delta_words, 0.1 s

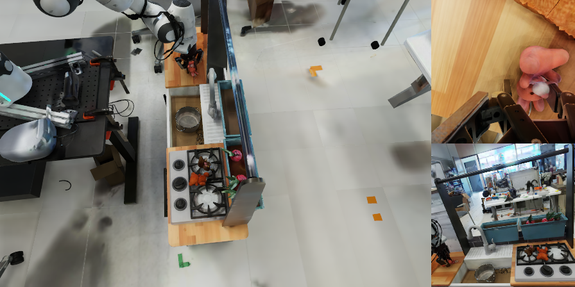R -113 974 894, 3 100 -4, 88 0 47, 43. Camera 1100, 1 90 45, 100 -1 0

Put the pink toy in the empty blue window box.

R right 5 away 3 tipaway 1 tipright 1 close 41
